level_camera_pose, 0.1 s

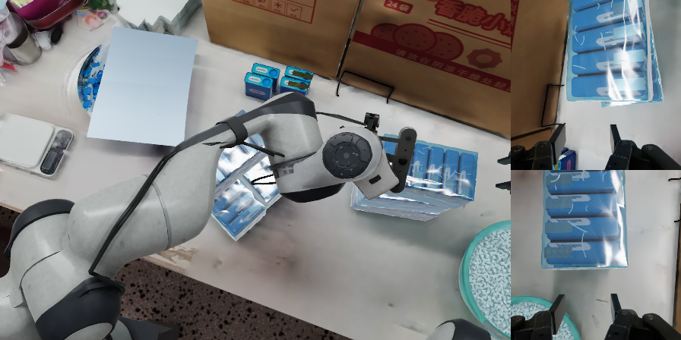R 541 916 259, -26 96 6, 21 0 98, 53. L 251 912 319, 34 88 33, -19 41 -89, 53. Camera 1237, 0 96 28, 100 0 0
R635729315474596506521500598053 L563728330534588533481541411053

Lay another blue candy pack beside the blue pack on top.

R633741313474596506522500598053 L562741329534588533481540411053
